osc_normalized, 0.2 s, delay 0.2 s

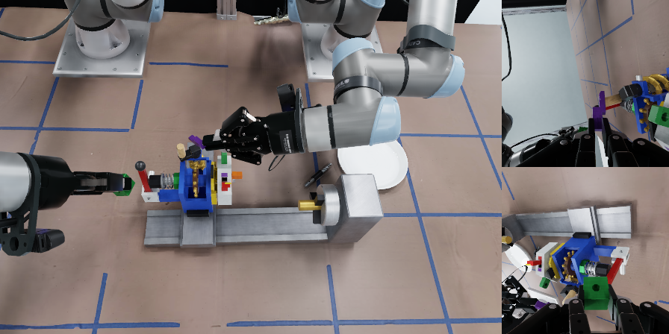R 594 -175 239, -38 49 -78, -19 -87 -46, 29. L 507 -20 242, -5 -95 -31, 18 30 -94, 11. Camera 869 17 792, -49 6 -87, 2 100 5

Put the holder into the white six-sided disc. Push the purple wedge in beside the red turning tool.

[0.000, 0.000, 0.000, 0.000, 0.000, 0.000, 0.99, 0.046, 0.022, 0.006, 0.031, -0.099, -0.106, 1.00]
